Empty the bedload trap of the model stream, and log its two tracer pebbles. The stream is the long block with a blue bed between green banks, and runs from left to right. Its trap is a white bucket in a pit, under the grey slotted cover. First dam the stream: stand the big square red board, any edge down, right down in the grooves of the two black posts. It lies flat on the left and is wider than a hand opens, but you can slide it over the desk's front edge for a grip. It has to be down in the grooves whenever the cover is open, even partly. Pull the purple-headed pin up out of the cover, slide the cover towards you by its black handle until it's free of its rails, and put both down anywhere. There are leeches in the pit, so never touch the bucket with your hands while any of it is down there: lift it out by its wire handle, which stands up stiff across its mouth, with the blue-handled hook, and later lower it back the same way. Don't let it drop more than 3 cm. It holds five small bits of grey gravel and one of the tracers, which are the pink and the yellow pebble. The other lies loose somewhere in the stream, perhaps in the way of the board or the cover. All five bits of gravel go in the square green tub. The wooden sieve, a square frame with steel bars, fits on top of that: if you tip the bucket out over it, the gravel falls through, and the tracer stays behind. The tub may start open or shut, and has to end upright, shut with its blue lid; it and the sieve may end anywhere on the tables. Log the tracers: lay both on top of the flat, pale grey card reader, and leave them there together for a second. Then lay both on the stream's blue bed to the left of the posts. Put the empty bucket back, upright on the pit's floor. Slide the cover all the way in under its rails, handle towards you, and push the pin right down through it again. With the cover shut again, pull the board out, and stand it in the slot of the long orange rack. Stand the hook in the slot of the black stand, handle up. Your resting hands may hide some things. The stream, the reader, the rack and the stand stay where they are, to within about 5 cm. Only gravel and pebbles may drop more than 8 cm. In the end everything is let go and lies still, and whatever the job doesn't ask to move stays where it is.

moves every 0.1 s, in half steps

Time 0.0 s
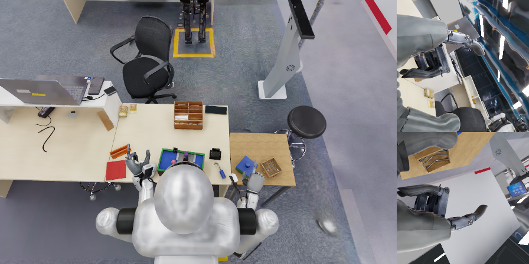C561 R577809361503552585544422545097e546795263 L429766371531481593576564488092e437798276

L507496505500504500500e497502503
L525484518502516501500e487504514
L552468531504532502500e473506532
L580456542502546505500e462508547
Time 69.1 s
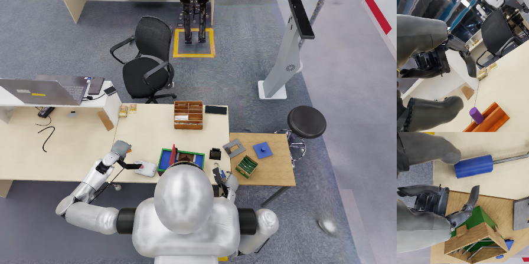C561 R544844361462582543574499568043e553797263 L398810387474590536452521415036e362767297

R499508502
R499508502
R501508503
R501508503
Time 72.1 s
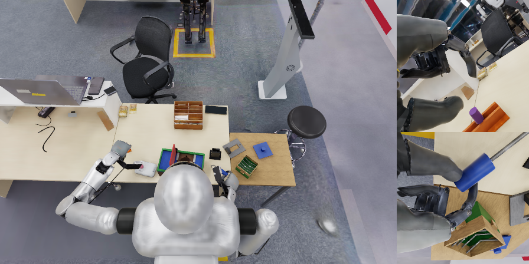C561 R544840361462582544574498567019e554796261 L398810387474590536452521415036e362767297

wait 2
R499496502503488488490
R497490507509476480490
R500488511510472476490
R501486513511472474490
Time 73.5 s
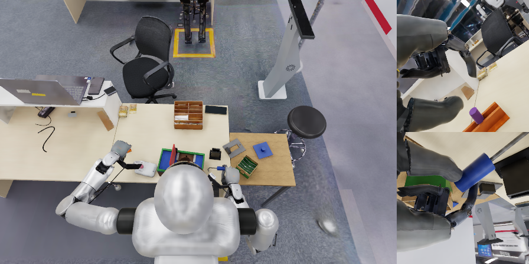C561 R541834366479587544518460590019e574798266 L398810387474590536452521415036e362767297

R502484516513472475490
R502484516513472475490
R502484516511472474490
R500484515511472474490
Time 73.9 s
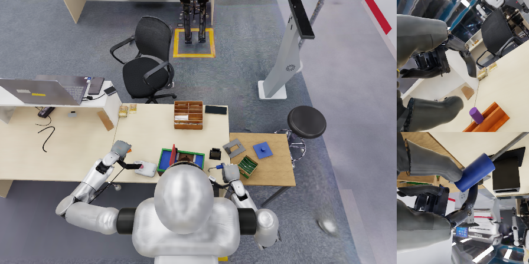C561 R540831369486587547488451586019e583797272 L398810387474590536452521415036e362767297

R500482515513472475490e555486539
R501484513513472475490e558484543
R509482519513472475490
R505480518511472474490
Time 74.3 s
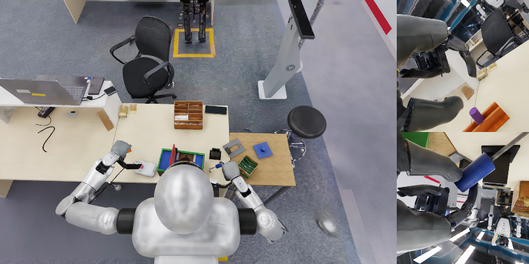C561 R540828371490585551462449577019e593794279 L398810387474590536452521415036e362767297

R502482516511472474490
R500482515513472475490e545476548
R501482518513472475490e547472553
R507480523514472473490
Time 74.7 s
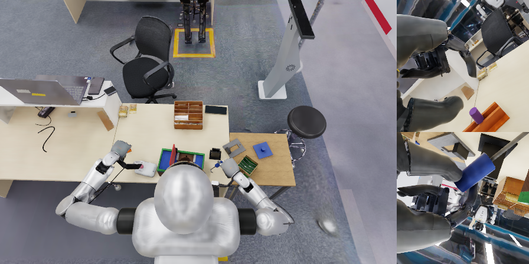C561 R538826373493582556438452563019e600790288 L398810387474590536452521415036e362767297

R506480522514472473490
R503482519513474475490
R502482516512474477490e532464551
R502482516510472476490e532460556
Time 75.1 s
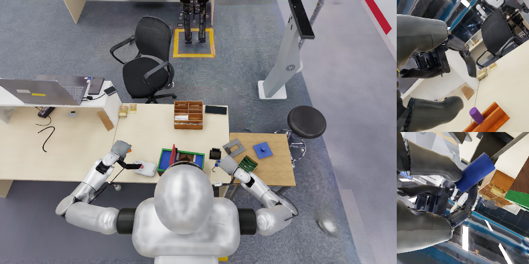C561 R537824374495579561419461544019e605785296 L398810387474590536452521415036e362767297

R508476526514474473490
R505478524516474474490
R498482519512472477490
R498480519512472477490e517456556
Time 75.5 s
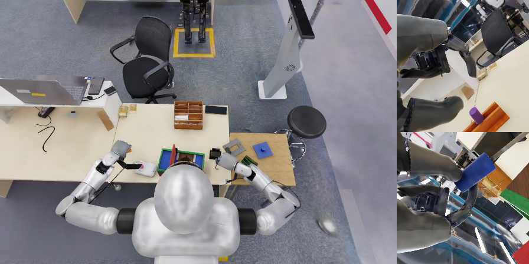C561 R537821376495575566406474523019e608780304 L398810387474590536452521415036e362767297

R500484515508484486490e515464540
R511482520507498494490
R504492506
R501498503
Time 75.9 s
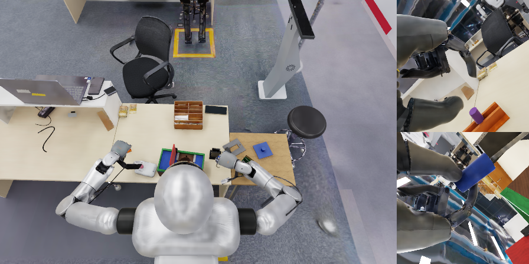C561 R538819378496573568404477519019e609776308 L398810387474590536452521415036e362767297

hold
hold
hold
hold
R490474522504488491490
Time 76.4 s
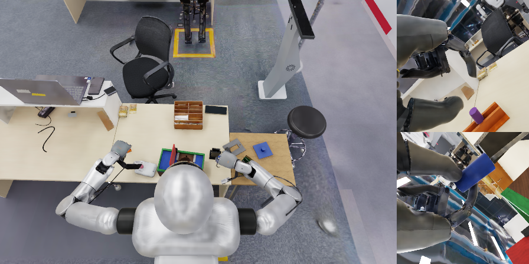C561 R538819379496573568404479517019e609775310 L398810387474590536452521415036e362767297

R483448545509476480490
R481432564514474478490
R479434567514474478490e481440583
R482458551509484489490e485446565
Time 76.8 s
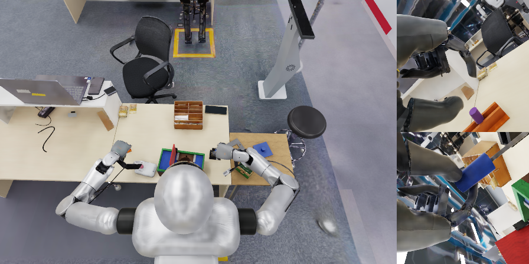C561 R534810388494569572400493498019e606768322 L398810387474590536452521415036e362767297

R492468542508496497490
R495488526
R493496516
R494498513e493478521
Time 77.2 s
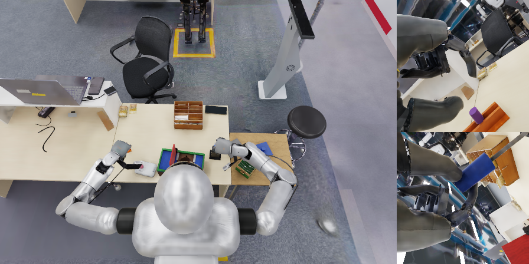C561 R532807393494568573400494497019e603765327 L398810387474590536452521415036e362767297

R494498513e495474522
R500490520503500497490
R497492516
R496498509
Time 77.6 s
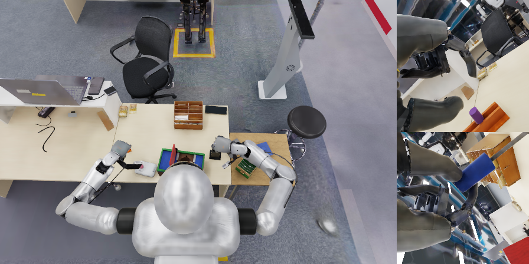C561 R532806396494567574400495497019e602762330 L398810387474590536452521415036e362767297

R496498509
R496498509
R496498509
R497500507
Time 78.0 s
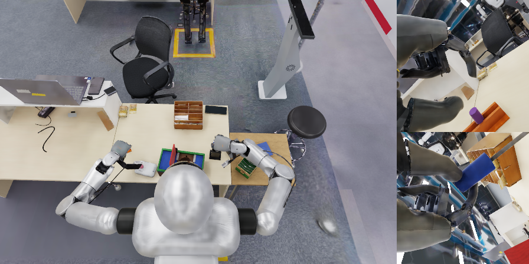C561 R531806398494567574400495497019e601761331 L398810387474590536452521415036e362767297

R496498509498498499490
R496498509
R496496509
R496498509
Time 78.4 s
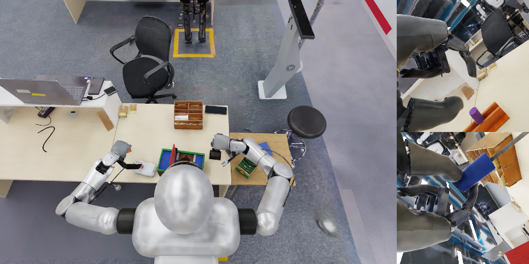C561 R531806400494568573400495496019e599761332 L398810387474590536452521415036e362767297

R496498509
R498500505
hold
hold
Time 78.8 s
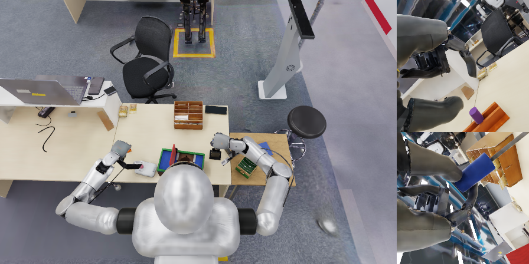C561 R531806401494568573400495496019e598761333 L398810387474590536452521415036e362767297

hold
R500504500
R500508500
R498510499
R499512497
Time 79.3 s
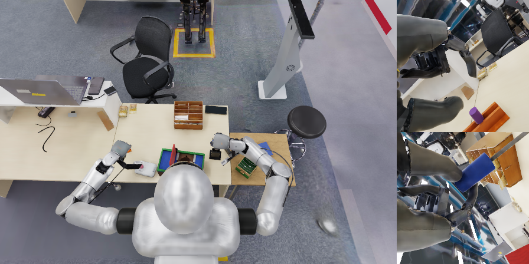C561 R530807401494568573400495496019e597761333 L398810387474590536452521415036e362767297

R501510498
R501510498
R501512498
R499514497
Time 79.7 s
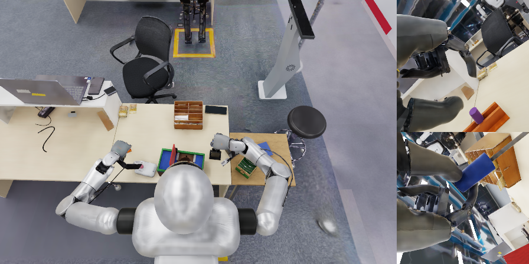C561 R531808401494568573400495496019e597762333 L398810387474590536452521415036e362767297

R501514498
R501508498
R501508498
R499512497
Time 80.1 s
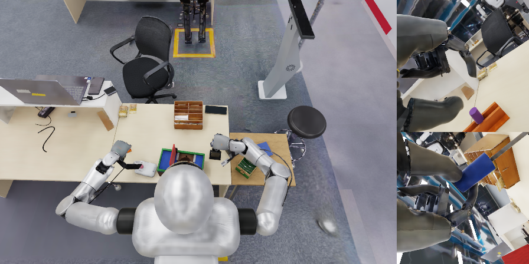C561 R531809401494568573400495496019e597762333 L398810387474590536452521415036e362767297

R499514497
R499514497
R501510498
R501510498
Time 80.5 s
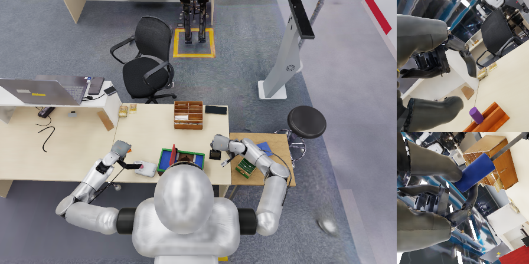C561 R531811401494568573400495496019e596763333 L398810387474590536452521415036e362767297

R501510498
R499512497
R499514497
R501510498
